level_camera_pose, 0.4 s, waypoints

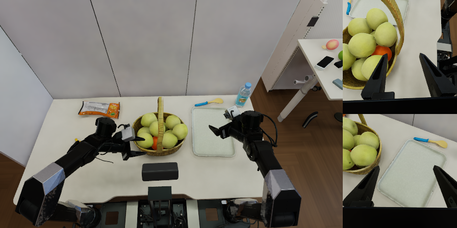R 223 731 464, -42 53 74, 87 0 49, 98. L -109 748 355, 84 50 20, 22 0 -97, 58. Camera 941, 1 82 57, 100 -1 0
R556683366458553574587500549098 L473687339584550520522500403058

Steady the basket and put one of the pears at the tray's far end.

R553685366451565558572492569098 L481693341586550509510500401049
